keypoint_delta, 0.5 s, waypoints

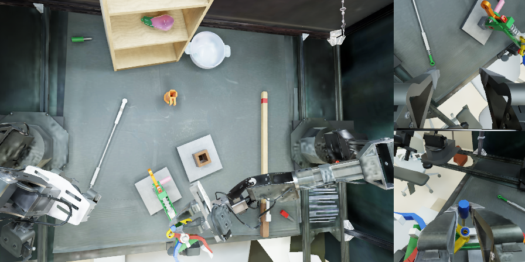R 117 661 -194, -85 27 -44, -46 0 89, 12. L -87 625 -94, 37 91 -19, 80 -41 -44, 55. Camera 850, 25 96 7, 97 -26 0

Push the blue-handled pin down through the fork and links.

R503476503494500510505500489 L500500500504498498497502502
